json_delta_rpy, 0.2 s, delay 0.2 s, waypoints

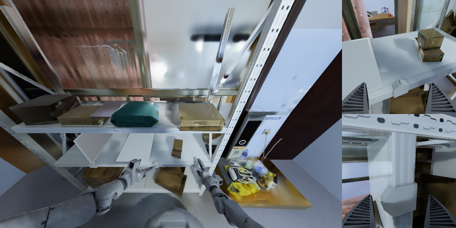R 527 -223 -10, 89 14 -44, -44 0 -90, 105. L 459 201 134, 76 -30 -58, -37 -93 0, 117. Base. Camera 55 26 838, 84 0 -54, 0 -100 1

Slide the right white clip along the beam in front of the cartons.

{"right": {"position": {"x": 18.4, "y": 0.4, "z": -3.8}, "rotation": {"roll": 0.3, "pitch": 0.2, "yaw": -0.4}}, "left": {"position": {"x": -0.1, "y": 0.1, "z": 0.0}, "rotation": {"roll": 0.2, "pitch": -0.5, "yaw": 0.0}, "grip": 1.00}, "base": {"forward": 0.6, "left": 0.6, "turn_left": 0.0}}
